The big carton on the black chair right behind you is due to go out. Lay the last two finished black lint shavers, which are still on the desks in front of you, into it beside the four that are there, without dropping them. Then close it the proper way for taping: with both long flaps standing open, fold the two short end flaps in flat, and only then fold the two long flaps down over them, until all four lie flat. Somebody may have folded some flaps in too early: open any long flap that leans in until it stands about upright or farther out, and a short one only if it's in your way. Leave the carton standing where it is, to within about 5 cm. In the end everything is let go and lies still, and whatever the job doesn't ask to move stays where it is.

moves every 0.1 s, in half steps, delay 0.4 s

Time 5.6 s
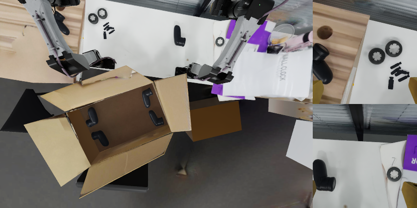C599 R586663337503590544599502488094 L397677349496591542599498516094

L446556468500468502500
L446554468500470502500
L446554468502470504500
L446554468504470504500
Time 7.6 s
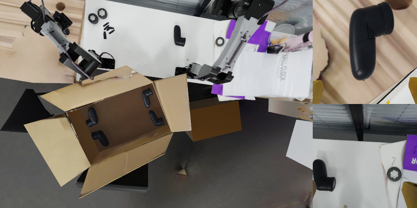C599 R586663337503590544599502488094 L368711333472590534575498566094

L496498498
L496498500
hold
hold
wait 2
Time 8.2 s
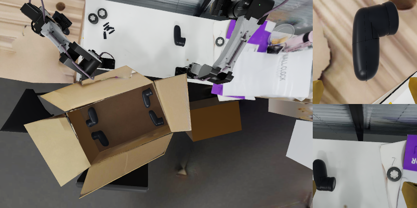C599 R586663337503590544599502488094 L367711333471589534574498567094

L489524511
L480548522500504502500
L482560520496504498500
L492564515493504495488
L492552515496504496488
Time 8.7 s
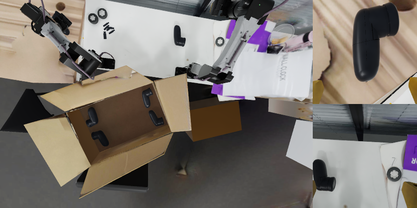C599 R586663337503590544599502488094 L366711333470589535574498568094

L493544513496504496494
L497538510496504496500
L501528506496504496500
L501524506
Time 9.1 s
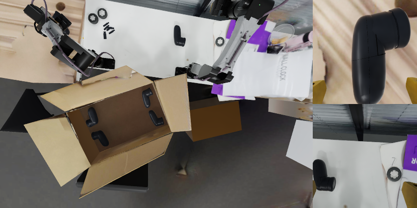C599 R586663337503590544599502488094 L362719337469588536574499568085

L501522506
L499524508
L501524506
L501524506
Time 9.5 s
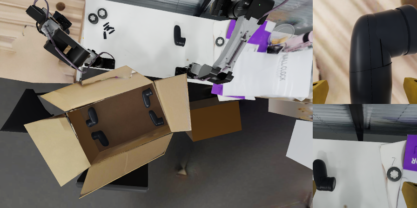C599 R586663337503590544599502488094 L361724339469588535574498567083

L503522506
L502518504
L504512502
L506510501
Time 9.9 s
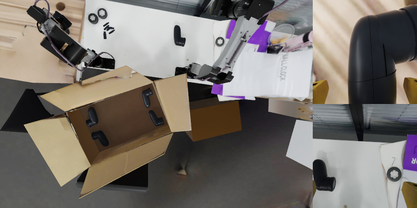C599 R586663337503590544599502488094 L360727340469588535574499567083

L504508502
L504508502
L504508502
L504506502
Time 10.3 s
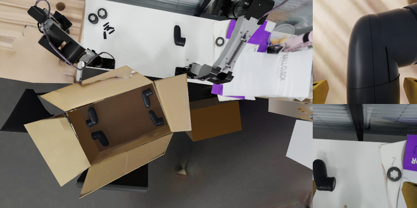C599 R586663337503590544599502488094 L359728340470589535574498567083

L504502504
L502500504
hold
hold
hold
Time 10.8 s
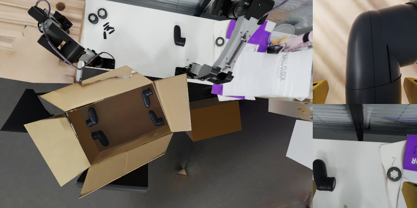C599 R586663337503590544599502488094 L359729340470589535574498567083

hold
L500498500500500502460
L500498500500500502460
L500500500500500500460
L498500500500498500460
L498500498500498500460
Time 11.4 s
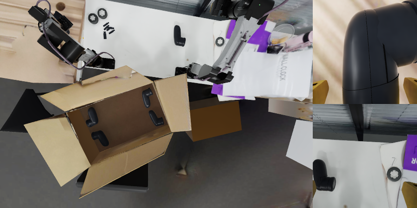C599 R586663337503590544599502488094 L360729340471589535575499567072

L498500500500498500460
L508452499498502500490
L516404498496506500490
L541378505493518505490
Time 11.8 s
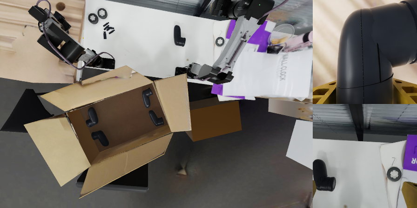C599 R586663337503590544599502488094 L360729340471589535575499566047

L549364525497530512490
L557386526498536514490
L558414517495534511490
L550434510493530509490
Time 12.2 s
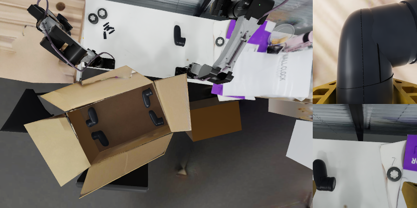C599 R586663337503590544599502488094 L366725336478594527576499565047

L551438508493530509490
L555436510495532509490
L550442510499528508490
L551442508501530506490
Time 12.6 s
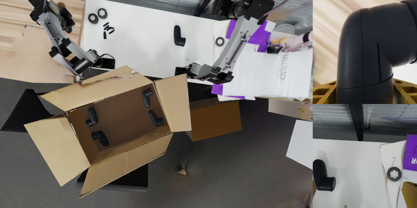C599 R586663337503590544599502488094 L378712337482596523587504548047

L559444503498532504490
L551448504500528504490
L553448504502528502490
L560448499500532502490
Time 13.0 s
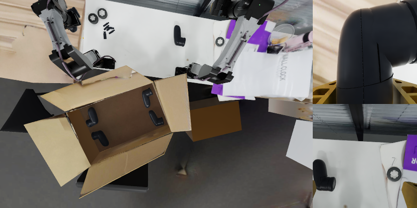C599 R586663337503590544599502488094 L389706336486598517595508531047

L552452500502528502490
L554450500504528500490
L562450493504532498490
L554454494506526497490
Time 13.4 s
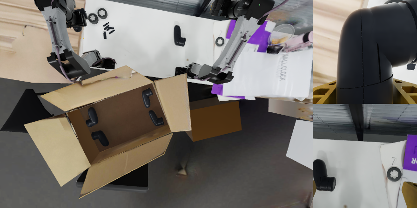C599 R586663337503590544599502488094 L399702334490599512599509512047

L555452492507526495490
L563450487507530493490
L555456490509526493490
L557454485511526489490
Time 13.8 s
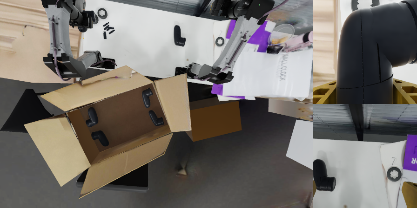C599 R586663337503590544599502488094 L409697331492599509599508490047

L564452477509530487490
L573446469510538485490
L577444467512540481490
L576444463512540479490
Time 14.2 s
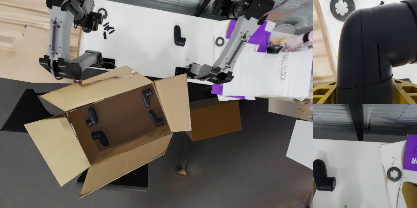C599 R586663337503590544599502488094 L418693328494599510596508472047

L576444459510540479490
L573444455509540477490
L571444454509538475490
L567442450509538475490
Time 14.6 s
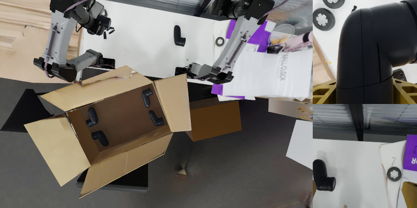C599 R586663337503590544599502488094 L428687323500599512586506449047

L565440448507538475490
L562438447505538475490
L560438445505538475490
L560436441503538475490
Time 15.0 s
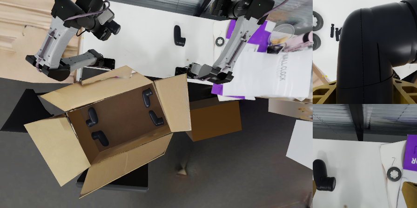C599 R586663337503590544599502488094 L439681316511598515570503428047

L559436437501540476490
L559434433499542476490
L558432427499542478490
L552434426500540480490
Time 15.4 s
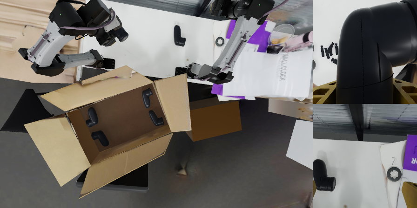C599 R586663337503590544599502488094 L449673308525596516549502413047

L546440428498538482490
L530452448498526484490
L528456444498526486490
L529454436498530486490
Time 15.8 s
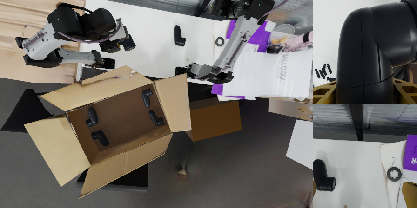C599 R586663337503590544599502488094 L459664297537593509523501403047

L527458440499528488490
L527464438499526488490
L526468433499528490490
L526468433499526490490
